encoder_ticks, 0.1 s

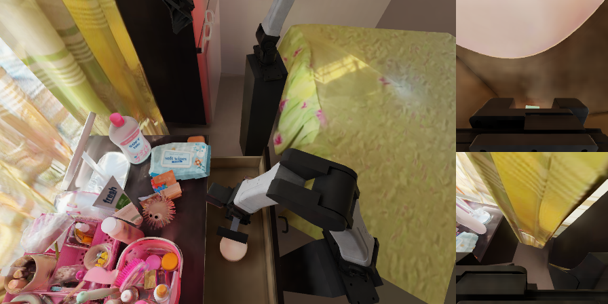R joints 0 73 72 -42 0 0, 335 -382 229, 73 1 -69, 1 -100 0, 74. L joints -37 125 56 -18 16 -99, 211 112 -96, -13 -25 -96, 88 -48 1, 21. Camera 323 366 714, -10 -46 -88, -98 21 0
2051,2876,2866,1566,2043,2045,74,1621,3469,2682,1848,2230,923,21

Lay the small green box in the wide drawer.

2051,2876,2866,1566,2043,2045,74,1621,3469,2682,1848,2230,923,13
